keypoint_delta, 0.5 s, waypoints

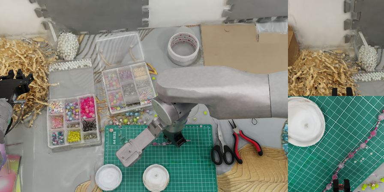R 66 811 239, 1 100 0, -62 0 79, 8. L -316 697 363, -8 50 86, 100 1 8, 13. Camera 859, 0 92 40, 100 0 0

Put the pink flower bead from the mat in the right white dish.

R461510396500501508498501491 L500500500504501500495501500
